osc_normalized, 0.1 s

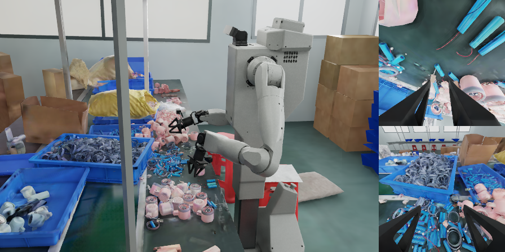R 453 -251 206, 93 0 -36, 0 -100 0, 89. L 353 114 72, 31 7 -95, -57 81 -12, 38. Camera 546 1735 947, -10 -93 -34, -99 11 0

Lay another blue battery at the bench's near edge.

[0.000, 0.000, 0.000, 0.000, 0.000, 0.000, -0.98, 0.010, -0.001, -0.006, 0.003, -0.008, 0.004, 0.13]
